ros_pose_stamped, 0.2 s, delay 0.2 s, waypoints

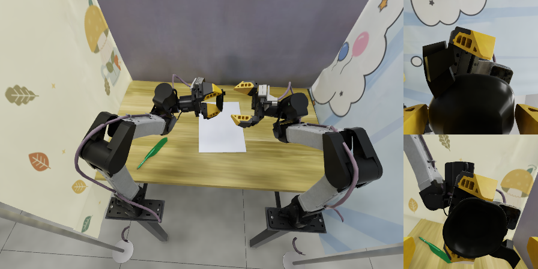R 295 -48 309, 2 99 16, 95 -7 31, 94. L 309 10 300, 9 -99 13, -4 13 99, 73. Camera -192 41 831, 56 3 -83, 6 -100 1
right_pose: {position: {x: 0.2950, y: -0.0479, z: 0.3088}, orientation: {x: -0.385, y: -0.523, z: -0.620, w: 0.440}}
right_gripper: {position: 0.0940}
left_pose: {position: {x: 0.3092, y: 0.0101, z: 0.3002}, orientation: {x: 0.658, y: 0.022, z: 0.045, w: 0.751}}
left_gripper: {position: 0.0733}

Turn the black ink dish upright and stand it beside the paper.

right_pose: {position: {x: 0.3040, y: -0.0038, z: 0.3011}, orientation: {x: -0.389, y: -0.520, z: -0.623, w: 0.435}}
left_pose: {position: {x: 0.3094, y: 0.0105, z: 0.3000}, orientation: {x: 0.658, y: 0.023, z: 0.042, w: 0.752}}
left_gripper: {position: 0.0690}
